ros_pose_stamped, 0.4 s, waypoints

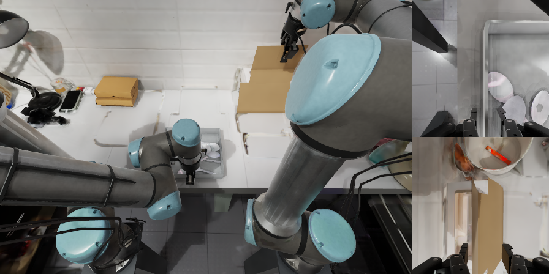R 635 -302 313, 23 0 -97, -97 0 -23, 48. L 251 58 33, 9 1 -100, 100 -1 9, 29. Camera -108 9 750, 61 -1 -80, 0 -100 1
right_pose: {position: {x: 0.6350, y: -0.3023, z: 0.3126}, orientation: {x: -0.702, y: 0.702, z: -0.083, w: 0.083}}
right_gripper: {position: 0.0485}
left_pose: {position: {x: 0.2513, y: 0.0583, z: 0.0327}, orientation: {x: 0.709, y: 0.704, z: 0.036, w: 0.031}}
left_gripper: {position: 0.0289}

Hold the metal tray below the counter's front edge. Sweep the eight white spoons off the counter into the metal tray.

right_pose: {position: {x: 0.5963, y: -0.3025, z: 0.3849}, orientation: {x: -0.702, y: 0.702, z: -0.086, w: 0.086}}
right_gripper: {position: 0.0498}
left_pose: {position: {x: 0.2465, y: 0.0790, z: 0.1188}, orientation: {x: 0.709, y: 0.704, z: 0.035, w: 0.032}}
left_gripper: {position: 0.0285}
